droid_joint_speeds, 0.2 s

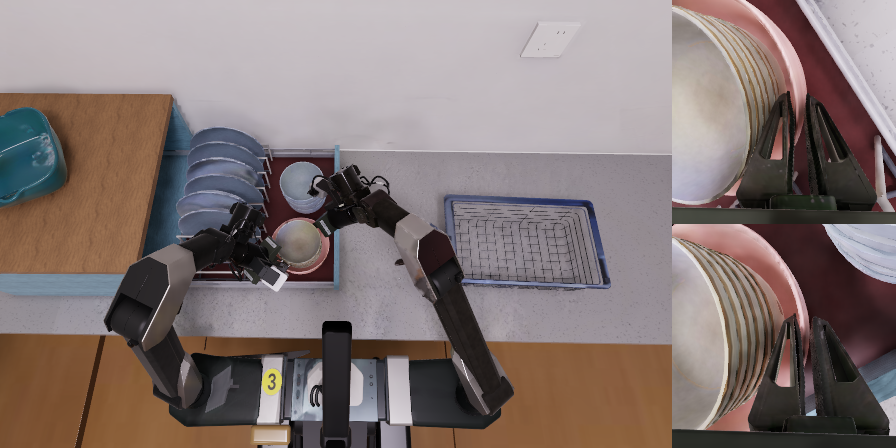R joints 36 138 -114 33 23 -5, 390 47 96, 10 62 -78, 75 -56 -35, 6. L joints -24 104 -59 25 -25 103, 272 132 100, 2 -53 -85, -75 55 -36, 6. Camera 5 -1 1025, 38 0 -92, 1 -100 1

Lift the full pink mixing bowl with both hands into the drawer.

[-0.01, 0.03, 0.11, -0.13, 0.00, -0.01, 1.00, 0.01, 0.05, 0.13, -0.19, -0.02, 0.01, 1.00]
